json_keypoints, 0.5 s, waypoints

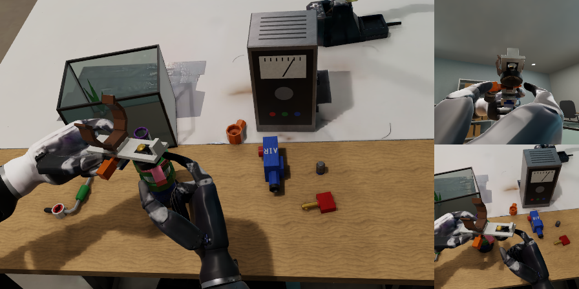R 328 29 246, 23 68 70, 95 -31 -1, 44, tips -19 70 181, -20 137 190, -26 87 129, -44 91 126, -64 96 121. L 356 103 255, -23 -92 33, 97 -26 -4, 31, tips 10 95 158, 9 156 163, 19 114 109, 37 109 105, 54 114 103. Camera 12 -189 710, 60 23 -76, 19 -97 -14
{"right": {"points": [300.5, -52.1, 161.7, 297.3, 39.2, 245.9, 358.6, 19.1, 245.3], "thumb": [-18.6, 70.3, 181.4], "index": [-20.2, 136.9, 190.2], "middle": [-26.3, 87.1, 128.5], "ring": [-43.8, 90.8, 126.4], "little": [-64.5, 96.0, 121.0]}, "left": {"points": [383.4, 212.9, 215.1, 380.8, 96.6, 253.9, 331.5, 109.6, 256.2], "thumb": [10.2, 94.6, 157.9], "index": [9.3, 155.9, 163.0], "middle": [19.4, 114.2, 109.3], "ring": [36.5, 109.3, 105.4], "little": [54.0, 113.6, 103.0]}}

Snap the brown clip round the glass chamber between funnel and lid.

{"right": {"points": [300.2, -52.5, 161.6, 295.5, 39.4, 246.1, 361.6, 17.2, 245.2], "thumb": [-18.7, 72.1, 181.1], "index": [-20.2, 136.7, 190.2]}, "left": {"points": [384.0, 205.3, 220.0, 363.7, 92.1, 255.7, 344.5, 97.6, 256.5], "thumb": [10.1, 94.1, 158.0], "index": [9.3, 155.5, 162.9], "ring": [36.5, 109.4, 105.2]}}
